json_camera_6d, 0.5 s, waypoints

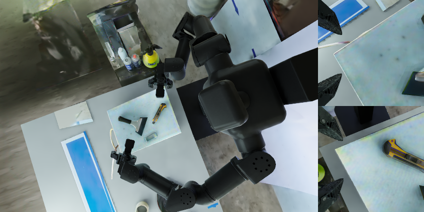R 8 -119 1168, -2 26 97, -100 -6 0, 93. L -232 309 1128, -23 2 97, 93 28 22, 94. Camera 1345, 0 -9 -100
{"right": {"position": [0.008, -0.119, 1.168], "rotation": [-0.053, 0.965, -0.256, -0.998, -0.055, -0.002], "gripper": 0.093}, "left": {"position": [-0.232, 0.309, 1.128], "rotation": [0.269, -0.959, 0.083, 0.935, 0.281, 0.218], "gripper": 0.094}}

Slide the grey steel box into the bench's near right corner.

{"right": {"position": [0.006, -0.112, 1.188], "rotation": [-0.055, 0.965, -0.257, -0.998, -0.057, 0.000], "gripper": 0.094}, "left": {"position": [-0.229, 0.310, 1.158], "rotation": [0.270, -0.960, 0.080, 0.935, 0.281, 0.215], "gripper": 0.094}}
